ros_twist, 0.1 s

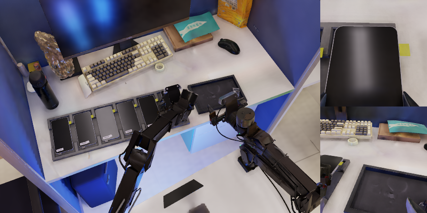R 243 -296 142, 97 -3 -26, -2 -100 5, 87. L 373 -163 42, 67 -19 -72, -22 -97 5, 76. Camera -226 225 1209, 45 -24 -86, -48 -88 -1

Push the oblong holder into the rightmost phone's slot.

right_twist: {linear: {x: 0.000, y: -0.001, z: -0.005}, angular: {x: 0.00, y: 0.00, z: 0.00}}
right_gripper: {position: 0.088}
left_twist: {linear: {x: 0.003, y: 0.002, z: 0.006}, angular: {x: 0.03, y: 0.01, z: 0.02}}
left_gripper: {position: 0.062}
